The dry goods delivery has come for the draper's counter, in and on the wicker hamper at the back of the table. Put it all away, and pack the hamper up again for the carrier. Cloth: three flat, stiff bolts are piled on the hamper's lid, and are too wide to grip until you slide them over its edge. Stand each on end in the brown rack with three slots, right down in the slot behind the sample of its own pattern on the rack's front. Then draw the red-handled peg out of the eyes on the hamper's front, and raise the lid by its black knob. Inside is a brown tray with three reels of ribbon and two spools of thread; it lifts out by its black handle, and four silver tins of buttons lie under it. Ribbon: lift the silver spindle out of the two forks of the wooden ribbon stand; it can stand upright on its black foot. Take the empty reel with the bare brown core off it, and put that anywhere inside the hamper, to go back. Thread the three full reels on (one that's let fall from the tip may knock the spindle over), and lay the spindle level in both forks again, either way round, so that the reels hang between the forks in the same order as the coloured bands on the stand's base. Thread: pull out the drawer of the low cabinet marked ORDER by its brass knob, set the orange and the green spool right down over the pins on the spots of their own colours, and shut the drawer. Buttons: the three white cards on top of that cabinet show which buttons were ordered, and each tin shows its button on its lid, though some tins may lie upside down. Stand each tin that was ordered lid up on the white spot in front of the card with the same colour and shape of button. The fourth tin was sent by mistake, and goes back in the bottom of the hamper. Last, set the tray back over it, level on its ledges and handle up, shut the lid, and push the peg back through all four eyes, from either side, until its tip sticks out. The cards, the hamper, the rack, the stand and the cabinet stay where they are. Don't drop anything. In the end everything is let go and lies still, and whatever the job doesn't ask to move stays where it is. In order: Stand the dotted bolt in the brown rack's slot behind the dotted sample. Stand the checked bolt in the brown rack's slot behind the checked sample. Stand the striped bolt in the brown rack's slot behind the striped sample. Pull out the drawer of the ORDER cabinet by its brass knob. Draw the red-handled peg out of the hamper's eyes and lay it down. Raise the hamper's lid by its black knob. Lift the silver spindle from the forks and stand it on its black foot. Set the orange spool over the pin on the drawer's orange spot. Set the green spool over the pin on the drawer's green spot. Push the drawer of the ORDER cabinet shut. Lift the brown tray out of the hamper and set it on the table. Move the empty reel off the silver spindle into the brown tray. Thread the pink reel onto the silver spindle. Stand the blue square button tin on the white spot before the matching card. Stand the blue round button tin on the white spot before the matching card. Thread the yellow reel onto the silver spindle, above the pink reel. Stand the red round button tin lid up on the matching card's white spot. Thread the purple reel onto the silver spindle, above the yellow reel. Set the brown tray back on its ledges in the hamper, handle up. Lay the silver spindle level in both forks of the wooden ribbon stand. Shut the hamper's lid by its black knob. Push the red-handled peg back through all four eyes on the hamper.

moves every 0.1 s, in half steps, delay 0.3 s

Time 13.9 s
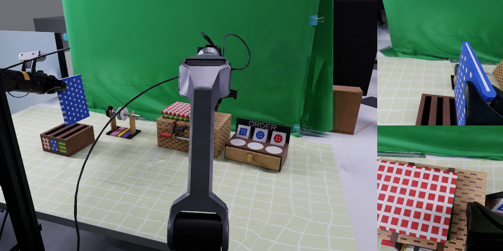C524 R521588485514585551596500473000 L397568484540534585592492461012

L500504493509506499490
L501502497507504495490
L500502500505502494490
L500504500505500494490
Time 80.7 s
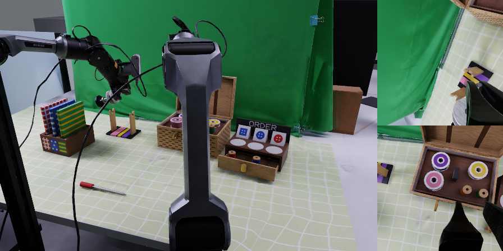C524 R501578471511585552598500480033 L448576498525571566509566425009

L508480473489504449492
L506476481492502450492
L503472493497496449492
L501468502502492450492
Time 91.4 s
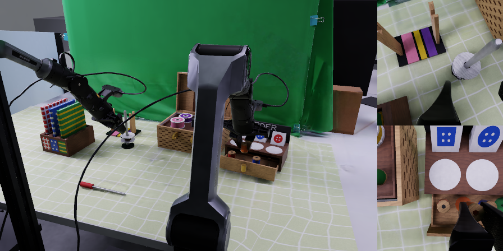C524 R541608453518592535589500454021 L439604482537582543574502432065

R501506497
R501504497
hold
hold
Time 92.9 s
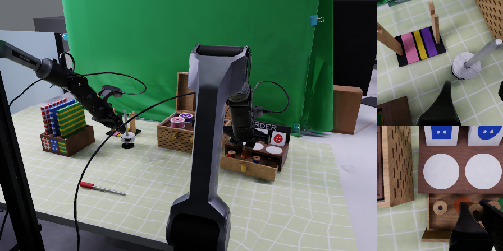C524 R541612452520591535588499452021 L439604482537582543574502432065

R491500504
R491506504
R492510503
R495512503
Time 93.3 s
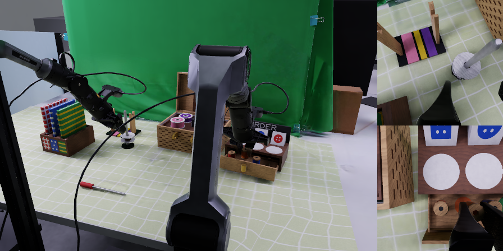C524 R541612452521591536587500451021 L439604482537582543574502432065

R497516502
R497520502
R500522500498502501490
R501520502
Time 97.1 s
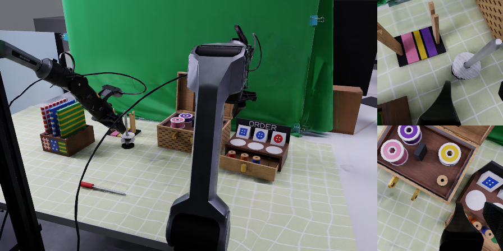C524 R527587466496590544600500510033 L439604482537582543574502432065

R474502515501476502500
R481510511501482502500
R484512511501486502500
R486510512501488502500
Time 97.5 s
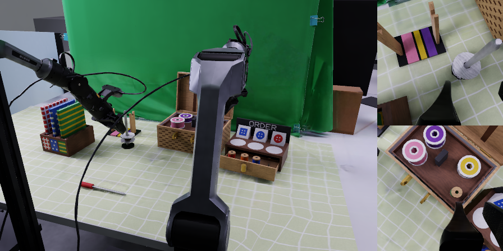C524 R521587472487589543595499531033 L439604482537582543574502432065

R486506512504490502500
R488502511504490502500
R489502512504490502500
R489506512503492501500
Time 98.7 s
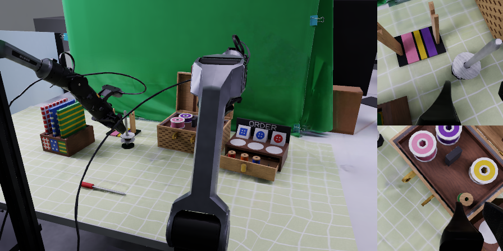C524 R518594474482590540591499542033 L439604482537582543574502432065

R499492503
R499494503
R501496502
hold
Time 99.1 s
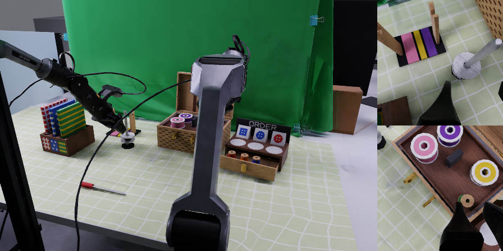C524 R517593474481589541590500543033 L439604482537582543574502432065

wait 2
R498522504
R496546508
R494564512
R492580513
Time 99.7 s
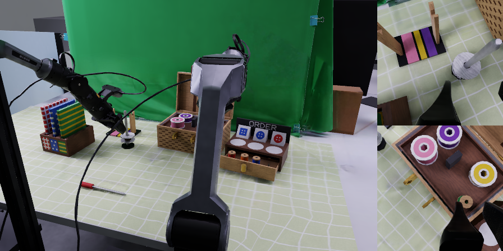C524 R517593475481589542590499543033 L439604482537582543574502432065

R493560507
R496536501
R498518497
R498512497
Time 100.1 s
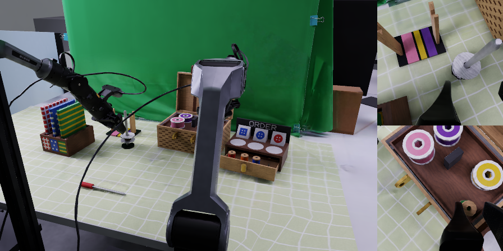C524 R517600477481588543590499543033 L439604482537582543574502432065

R498512497
R498510497
R498508497496500501467
R498508497497500499467
R499506498497500499479
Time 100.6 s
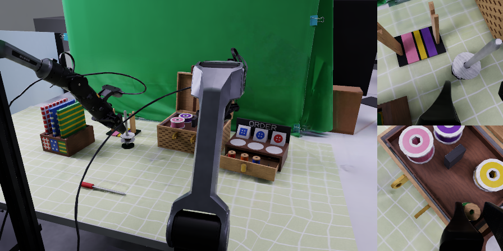C524 R517602478481588543590499543033 L439604482537582543574502432065

R501506497497500499479
R501506497497500499479
R501474494
R503440493
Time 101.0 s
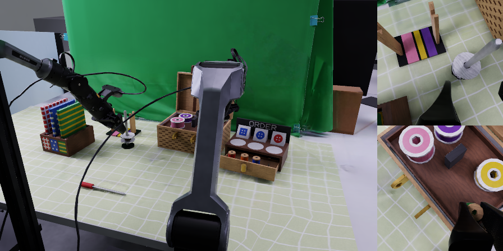C524 R517602478481588543590499543022 L439604482537582543574502432065

R516412484497510499490
R532396476500520500490
R553422461502532499490
R571452451504542499490
R562478460502534499490
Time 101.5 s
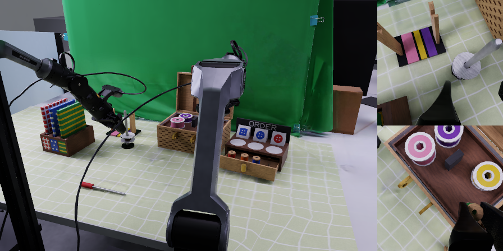C524 R517595476482589541591500541022 L439604482537582543574502432065

R565492460502536499490
R569492455504538499490
R559490462504530499490
R565486460506534498490
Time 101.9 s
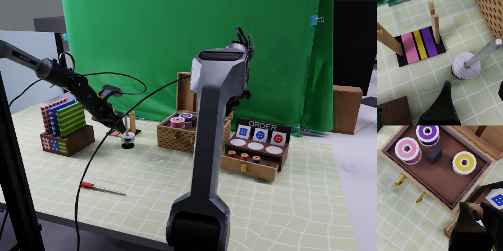C524 R524588470489590543597500524022 L439604482537582543574502432065

R570486454505538497490
R556488461503532498490
R564488459503534498490
R569488452504538499490
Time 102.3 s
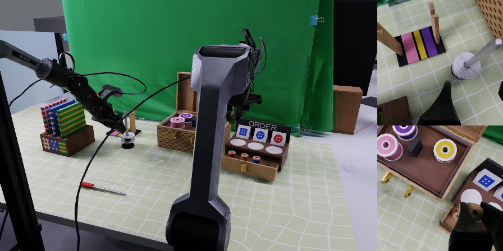C524 R532589464497590544600500507022 L439604482537582543574502432065

R558488460505532497490
R563488457505534497490
R568488451505538497490
R558490460503532498490
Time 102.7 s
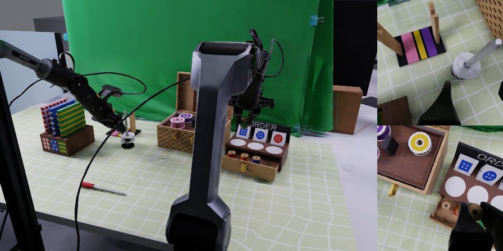C524 R541589457505590544599500489022 L439604482537582543574502432065

R559504459503532498490
R561520458503534498490
R554520463503528498490
R544536472503522498490
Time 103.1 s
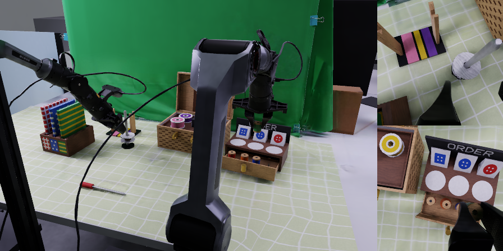C524 R549589451513590542596500471022 L439604482537582543574502432065

R532546480505516497490
R526554485503512498490
R522536490503510498490
R519534492502508499490
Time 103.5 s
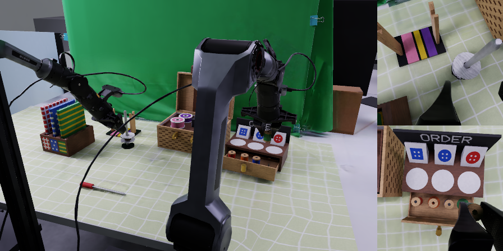C524 R555595445519590540591500458022 L439604482537582543574502432065

R515530494502506499490
R515534494
R515532494
R514520495
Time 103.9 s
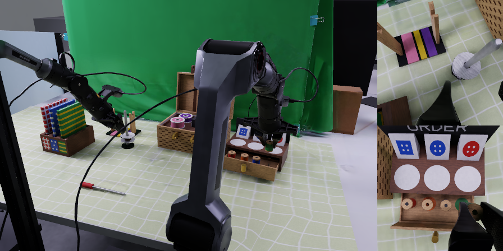C524 R557602444520589540589500455022 L439604482537582543574502432065

R511514495
R508512497
R506516498
R504518499
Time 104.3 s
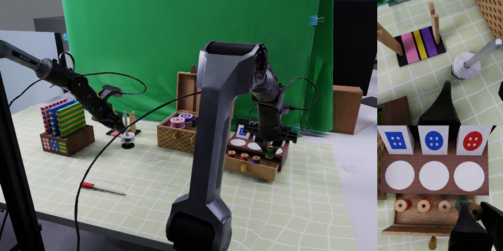C524 R557606444521590539589500454022 L439604482537582543574502432065

R503518501
R503514501
R504508499
R504502499
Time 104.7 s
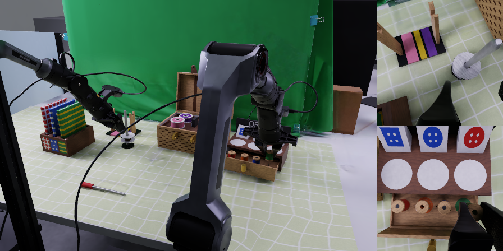C524 R558609444521589539589500454022 L439604482537582543574502432065

R504500499
R503500498
R503500498
hold
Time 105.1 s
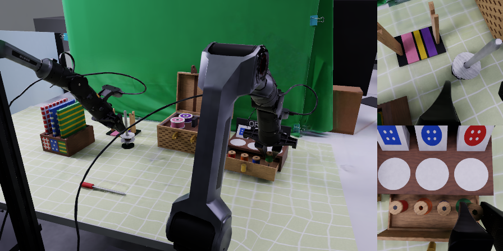C524 R558610444521589540588500453022 L439604482537582543574502432065

hold
hold
hold
R498506501502498499490
R498514501
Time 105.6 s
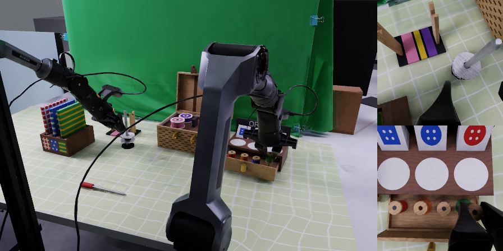C524 R558610444521589540588500453022 L439604482537582543574502432065

R498512501
R498508501
R498504501
hold
R498506501
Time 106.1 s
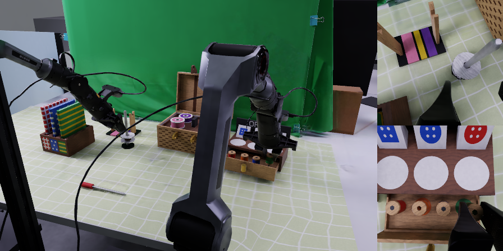C524 R558611444522589540588499453022 L439604482537582543574502432065

R498510501
R498512501
R500512500
R500514500
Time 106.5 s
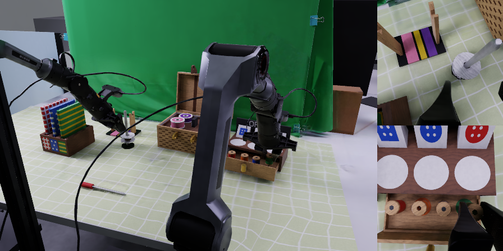C524 R558612444522589540589499454022 L439604482537582543574502432065

R500516500
R501518502
R503514501
R501508502
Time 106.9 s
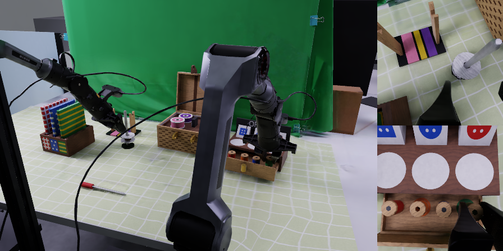C524 R558614444522589540589499454022 L439604482537582543574502432065

R500504500
hold
hold
hold
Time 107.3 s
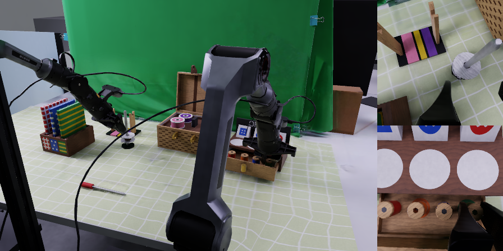C524 R558616444522589540589499454022 L439604482537582543574502432065

hold
R500500500500500500514
R500500500500500500506
hold
hold
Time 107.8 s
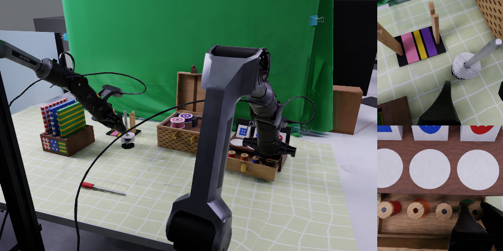C524 R558616444522589541589499454022 L439604482537582543574502432065

hold
hold
hold
R502468499
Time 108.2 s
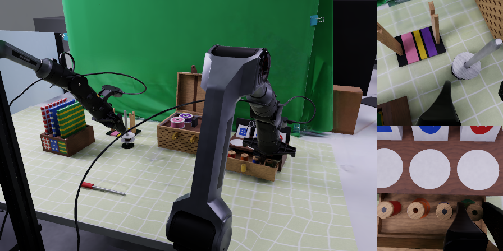C524 R558616444522589541589499454028 L439604482537582543574502432065

R501436497
R474434486497500502500
R448442477495500503500
R440462473492500503500
R427484465489500505500
R424496460486500505500
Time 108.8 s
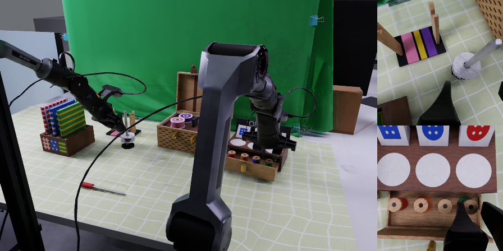C524 R556610443521589540589500454028 L439604482537582543574502432065

R423500458486502505500
R437526468491500504500
R453552477492500503500
R474542486
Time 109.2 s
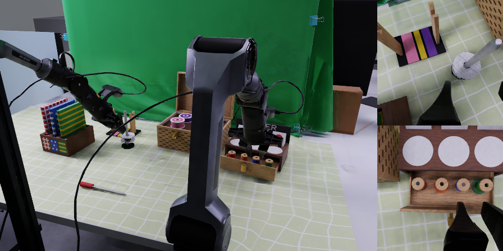C524 R544608438519592536589500454028 L439604482537582543574502432065

R498532508500502500500
R517528525
R524520539
R528506548
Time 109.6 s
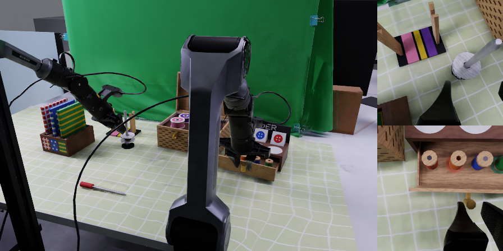C524 R537614434517594531589500454028 L439604482537582543574502432065

R532494553
R531490549
R525490536
R520490530
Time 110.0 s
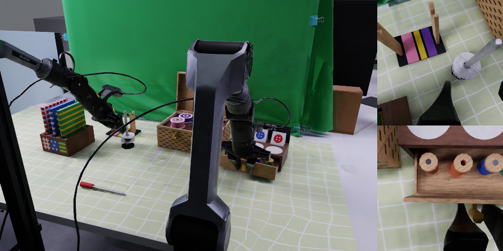C524 R539618439516594531589500454028 L439604482537582543574502432065

R520490525
R520490525
R516490520
R515490519
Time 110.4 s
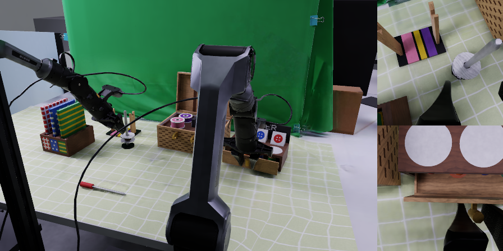C524 R542618445517594531589499454028 L439604482537582543574502432065

R515490519
R515492519
R514492520
R510492515
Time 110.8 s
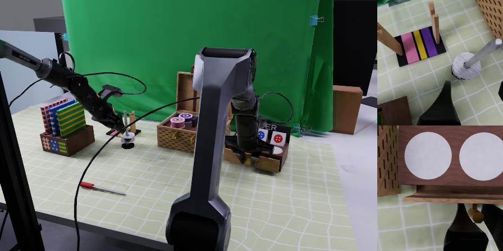C524 R544618448517594531589499454028 L439604482537582543574502432065

R508492509
R506492505
R508492504
R505492504
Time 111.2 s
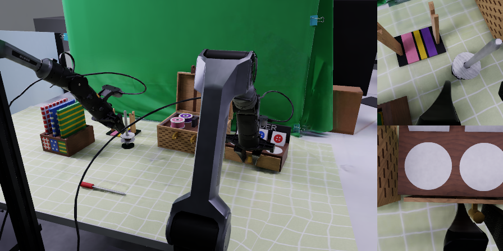C524 R545618450517594531589499454028 L439604482537582543574502432065

R505492504
R504496502
R503496501
hold
